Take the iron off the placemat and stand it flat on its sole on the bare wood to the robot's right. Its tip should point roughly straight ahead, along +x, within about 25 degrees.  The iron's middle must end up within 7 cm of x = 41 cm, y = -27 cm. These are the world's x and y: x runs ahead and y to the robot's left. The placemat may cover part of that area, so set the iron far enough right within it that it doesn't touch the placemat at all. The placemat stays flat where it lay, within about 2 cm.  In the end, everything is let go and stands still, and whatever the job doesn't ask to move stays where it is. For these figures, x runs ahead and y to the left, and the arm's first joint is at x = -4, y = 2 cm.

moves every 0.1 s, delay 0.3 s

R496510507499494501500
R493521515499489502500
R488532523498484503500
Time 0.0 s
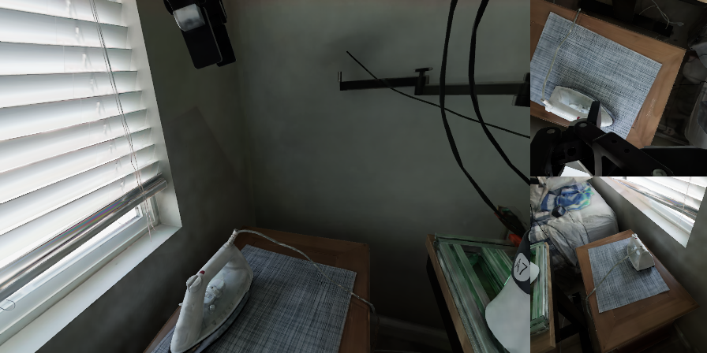C522 R490501316523597502496503400087e592424306

R486538530498482503500
R486540532498482503500
R485540533498481503500
R485539533499481504500
R485538533499481504500
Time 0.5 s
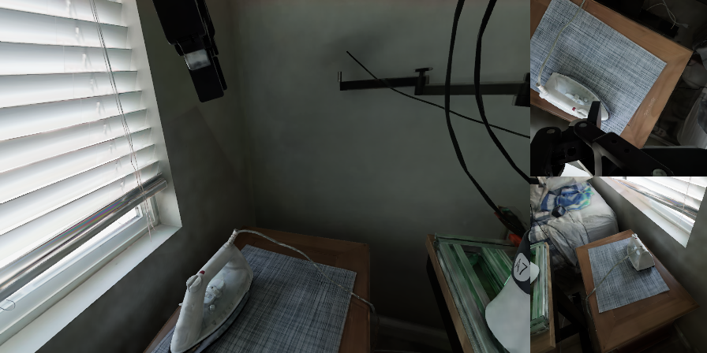C522 R487510321520598502511500401087e590424307

R486538533499481504500
R486538533499481504500
R486538533499481504500
R485538533499481504500
R485538533498480503500
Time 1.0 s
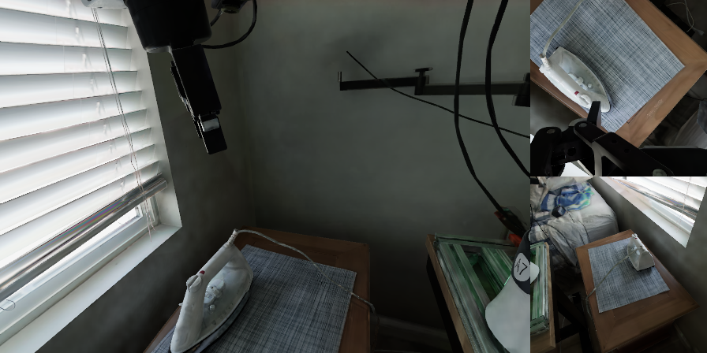C522 R482524331516599503533498406087e584424310

R485538533498480503500
R484539533499480503500
R484539533499481504500
R484539532499481504500
R485540531499481504500
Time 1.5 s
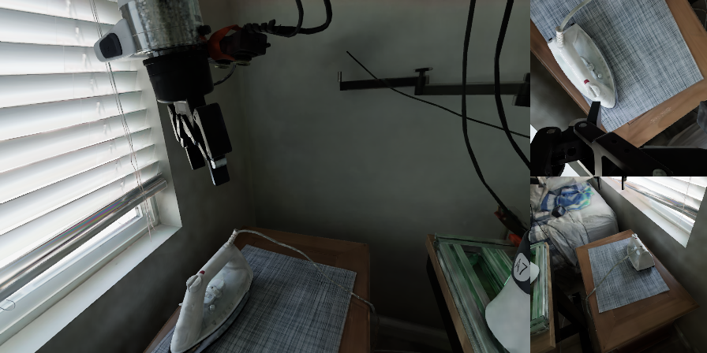C522 R477537340512599503553496415087e577424313

R485540531499481504500
R485541530499481504500
R485542529498481504500
R485542527498481504500
R485540525497482504500
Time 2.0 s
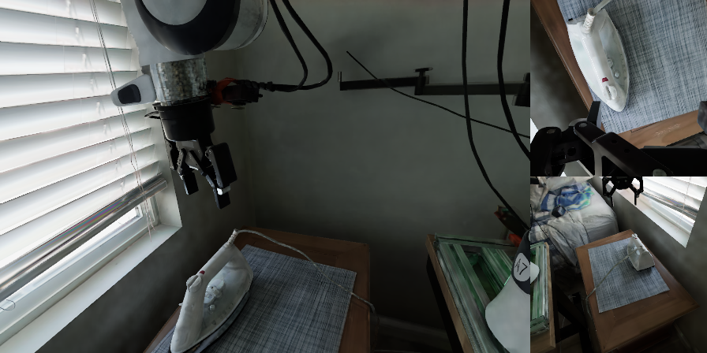C522 R472552350507600503571497430087e567427317

R486529519497487503500
R486525515498490503500
R486520511498492503500
R487519509498494503500
R488517508498495503500
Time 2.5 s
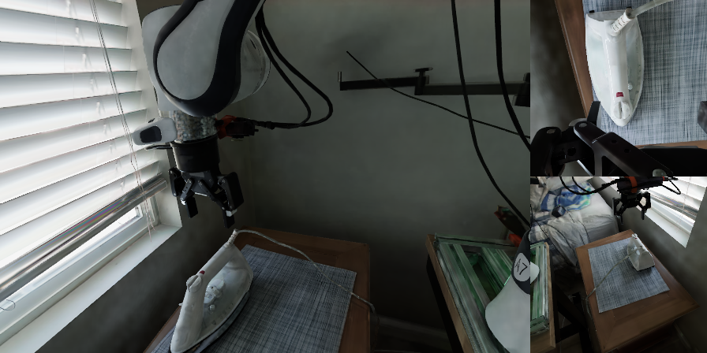C522 R470568359504600502586498449087e556432323

R489514508498496503500
R489512507498496503500
R489510506498497503500
R489509505499497503500
R489509505499498503500
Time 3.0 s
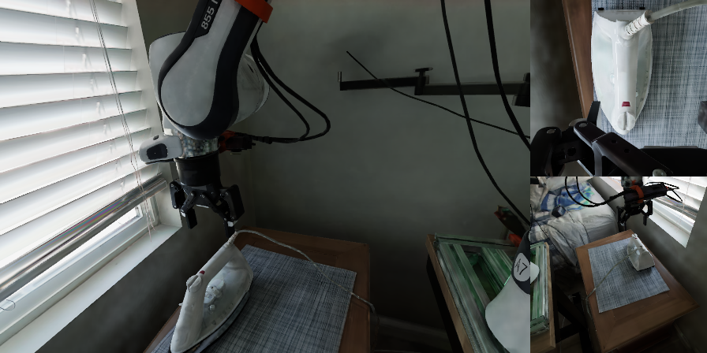C522 R469575361503600501590498456087e551435325

R490508505499498502500
R490505504499498502500
R491503504
R491500504
R491499504
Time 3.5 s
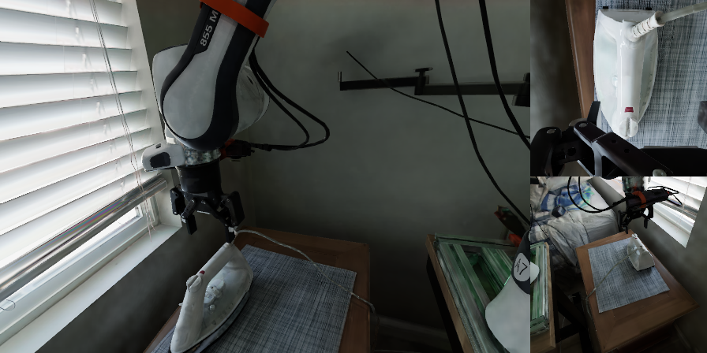C522 R468579362502600501591499459087e548436327

R492499504
R492499503
R493500503
R495500502
R497501500
